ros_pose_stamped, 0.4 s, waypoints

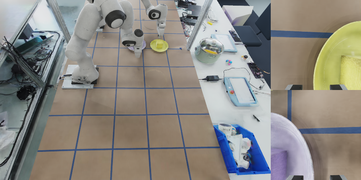R 408 -90 56, 1 38 -93, 0 -93 -38, 28. L 639 111 56, -1 -29 -96, 0 -96 29, 29. Camera 335 -1138 1010, 4 53 -85, 100 -3 3
right_pose: {position: {x: 0.4077, y: -0.0896, z: 0.0564}, orientation: {x: -0.981, y: 0.002, z: -0.003, w: 0.192}}
right_gripper: {position: 0.0284}
left_pose: {position: {x: 0.6389, y: 0.1113, z: 0.0561}, orientation: {x: 0.989, y: -0.002, z: -0.005, w: 0.148}}
left_gripper: {position: 0.0288}

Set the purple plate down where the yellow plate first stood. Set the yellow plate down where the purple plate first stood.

right_pose: {position: {x: 0.4039, y: -0.0762, z: 0.0423}, orientation: {x: -0.981, y: 0.003, z: -0.003, w: 0.192}}
right_gripper: {position: 0.0280}
left_pose: {position: {x: 0.6392, y: 0.1069, z: 0.0390}, orientation: {x: 0.989, y: -0.002, z: -0.002, w: 0.147}}
